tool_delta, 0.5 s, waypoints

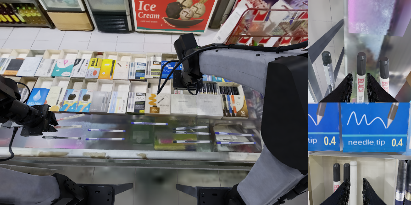R 122 522 339, 3 95 30, 100 -1 -6, 19. L -368 544 171, 10 99 1, -5 0 100, 21. Camera 558, 0 89 45, 100 0 0

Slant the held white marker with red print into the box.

R523492448508516516505 L498497499502500500480
